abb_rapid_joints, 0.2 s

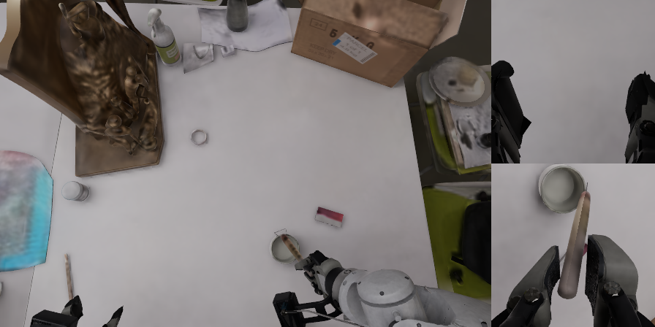R joints 21 -55 -13 -109 -16 -33 58, 396 -32 262, 16 30 -94, 91 33 27, 19. L joints -37 46 39 -131 26 -10 -39, 329 418 242, 75 -16 -64, -22 -98 0, 80. Camera 461 99 940, 25 -1 -97, -3 -100 0
T_ROB_R: MoveAbsJ [20.9,-55.2,-13.3,-108.6,-16.2,-32.6,58.2], vmax, fine, tool0;
T_ROB_R: g_MoveTo 19.5;
T_ROB_L: MoveAbsJ [-36.6,45.8,39.3,-131.5,25.8,-10.3,-39.4], vmax, fine, tool0;
T_ROB_L: g_MoveTo 79.9;

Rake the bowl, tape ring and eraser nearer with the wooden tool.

T_ROB_R: MoveAbsJ [22.1,-52.5,-13.3,-113.4,-14.9,-31.0,59.5], vmax, fine, tool0;
T_ROB_R: g_MoveTo 0.2;
T_ROB_L: g_MoveTo 80.2;
